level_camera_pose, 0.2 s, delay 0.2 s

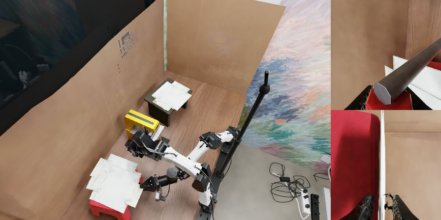R -127 1160 356, -96 -1 -29, 0 -100 0, 19. L -197 1032 534, -68 64 36, 57 77 -28, 29. Camera 1367, 0 79 61, 100 0 0
R468790339404499471500400500019 L451758384432564536557577472029

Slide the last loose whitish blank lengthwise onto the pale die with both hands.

R470789340404499472500400501084 L451758384432564536558577472028
